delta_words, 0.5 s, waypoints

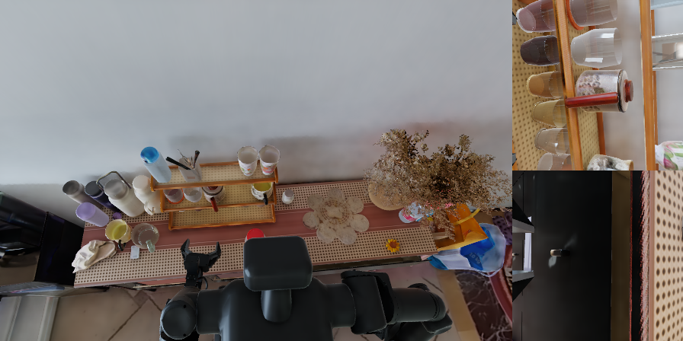R 485 1350 92, -7 67 74, 100 0 9, 38. L -191 1081 237, 8 29 95, 100 2 -9, 107. Camera 1490, 1 90 44, 100 -1 0

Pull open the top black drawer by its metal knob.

R left 1 down 6 away 16 tipaway 0 close 1
